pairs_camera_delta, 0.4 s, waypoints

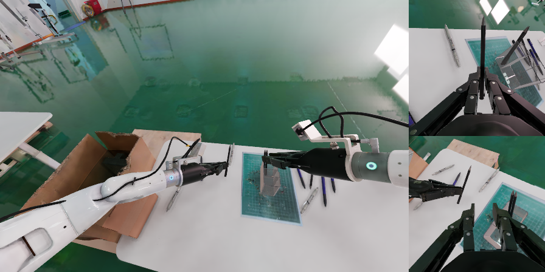R 226 76 548, -41 6 91, 89 -21 41, 31. L 90 125 678, 78 -5 63, 63 6 -78, 8. Camera 707, -12 -65 -75

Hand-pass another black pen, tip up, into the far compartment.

R: position x=-18 y=-1 z=-4 rotation rx=-1.8 ry=-0.7 rz=+1.2 grip=+1 | L: position x=+39 y=+7 z=-37 rotation rx=+9.6 ry=+3.9 rz=-3.1 grip=-8
